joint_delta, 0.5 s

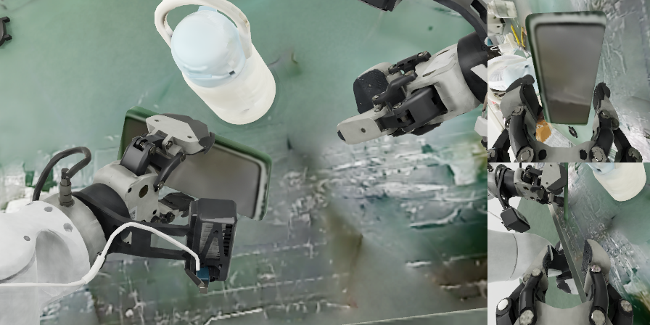R joints -49 -42 47 -88 19 -32 77, 356 -112 189, -20 87 -45, 67 -21 -71, 45. L joints 5 -48 34 -128 82 9 -54, 331 61 128, 58 -38 -72, -69 25 -68, 76. Camera 150 -201 850, 24 27 -93, 7 -96 -26

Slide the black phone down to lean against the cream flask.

R500500500500500500500499 L520480486506519521474459
